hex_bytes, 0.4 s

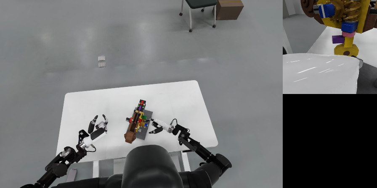R 25 1097 356, -93 22 -30, -31 0 95, 76, tips -63 118 188, -70 206 192, -55 135 143, -77 133 138, -98 136 136. L -243 813 331, 1 -58 82, 88 40 27, 24, tips 25 135 191, 31 178 202, 30 137 150, 52 135 148, 72 138 148. Camera 1229, -2 87 50, 100 2 0

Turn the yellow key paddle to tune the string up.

80B8BA7D57C48097FD167800800800800800800800800800800800800800800800800800800800800800B35800800800800800800800800800800800800800800800
